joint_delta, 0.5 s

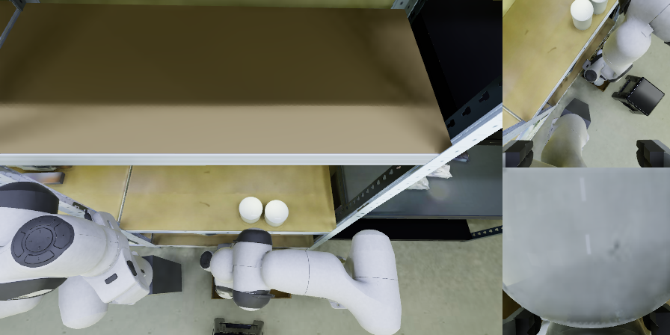R joints 7 84 -3 -96 5 159 38, 71 25 -327, 0 -36 -93, 100 -5 1, 78. L joints 8 -77 -3 -154 -2 79 25, 33 224 442, 2 -2 -100, -81 -59 0, 78. Camera -23 -48 1092, 41 0 -91, 2 -100 1

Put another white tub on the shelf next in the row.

R508504494491491524507501
